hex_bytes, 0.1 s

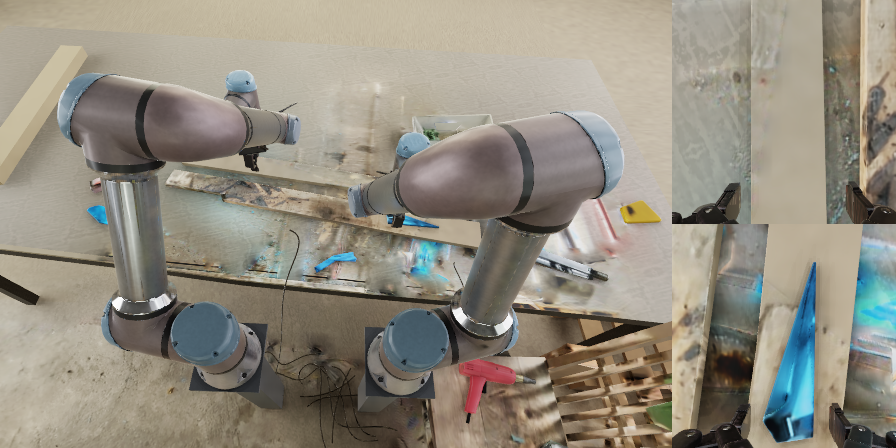R 201 945 616, 0 100 0, -10 0 -100, 70. L -239 932 824, 0 100 0, -19 0 -98, 87. Camera 976, 2 85 53, 100 -2 0

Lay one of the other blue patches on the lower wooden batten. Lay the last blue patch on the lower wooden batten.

8028007D5800800800366800800800800800800002
